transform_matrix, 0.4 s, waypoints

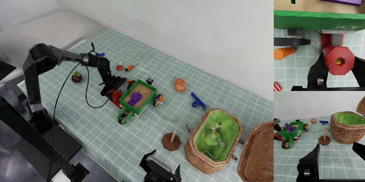R 168 -283 123, 91 9 -40, 6 -100 -7, 99. L 332 130 32, 1 -26 -97, -100 -3 0, 62. Camera -67 -331 826, 49 38 -79, 61 -79 -1
right matrix: 0.405 0.063 0.912 0.168 -0.039 -0.996 0.086 -0.283 0.913 -0.070 -0.401 0.123; gripper: 0.099
left matrix: 0.031 -0.999 0.010 0.332 -0.965 -0.033 -0.261 0.130 0.261 -0.001 -0.965 0.032; gripper: 0.062

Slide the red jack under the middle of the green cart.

left matrix: 0.024 -1.000 0.015 0.333 -0.967 -0.027 -0.253 0.114 0.254 -0.009 -0.967 0.031; gripper: 0.052
